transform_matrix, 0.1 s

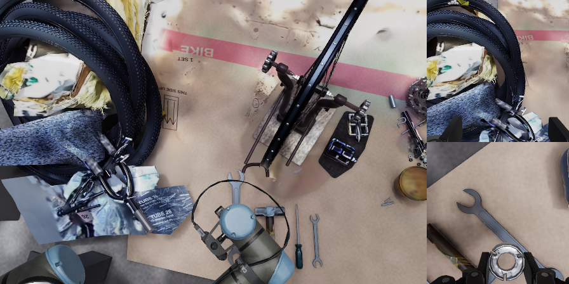R 302 -103 245, -15 8 -99, 52 86 -1, 37. L 375 434 752, 49 -1 -87, 0 -100 1, 87. Camera 381 -141 1217, 17 17 -97, 26 -96 -12
right matrix: -0.843 0.518 -0.147 0.302 0.512 0.856 0.079 -0.103 0.167 -0.008 -0.986 0.245; gripper: 0.037
left matrix: 0.869 -0.004 0.494 0.375 0.003 -1.000 -0.012 0.434 0.494 0.011 -0.869 0.752; gripper: 0.087

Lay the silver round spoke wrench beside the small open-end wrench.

right matrix: -0.850 0.503 -0.154 0.294 0.498 0.864 0.074 -0.113 0.171 -0.014 -0.985 0.248; gripper: 0.000
